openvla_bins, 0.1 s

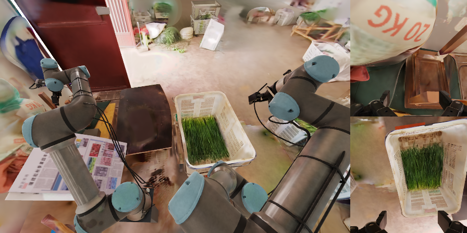R 407 -68 687, 2 20 98, -100 0 2, 88. L -838 -116 1020, -39 61 69, -26 -79 55, 88. Camera 1582, -1 -64 -77

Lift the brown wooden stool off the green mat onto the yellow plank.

128 128 128 128 128 128 255 133 126 138 123 122 134 255
